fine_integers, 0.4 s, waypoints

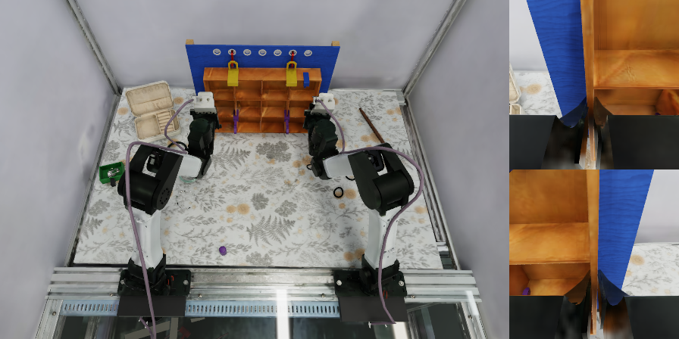R 533 -169 162, 100 -3 7, -3 -100 1, 5. L 534 172 162, 100 -1 6, -1 -100 1, 5. Camera -176 25 981, 50 0 -87, 0 -100 0
53301,-16875,16232,21322,-216,22766,511,53434,17167,16245,21427,-25,22850,494

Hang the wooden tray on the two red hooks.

53086,-16787,14308,21493,-223,22584,0,53343,16985,14381,21481,-294,22660,0
